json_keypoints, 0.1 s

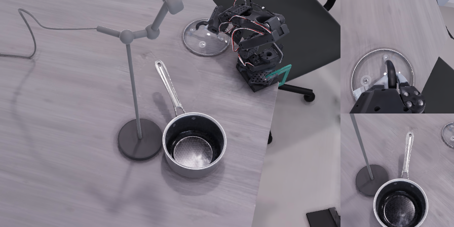R 38 -196 52, 13 -58 -81, -76 -59 29, 5. Camera 529 541 990, -23 -46 -86, -90 44 0
{"arm": {"points": [21.8, -126.8, 148.5, 47.2, -188.3, 47.9, 28.0, -203.3, 55.4]}}

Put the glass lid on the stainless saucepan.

{"arm": {"points": [21.9, -126.7, 148.4, 45.2, -189.9, 48.6, 30.1, -201.6, 54.5]}}
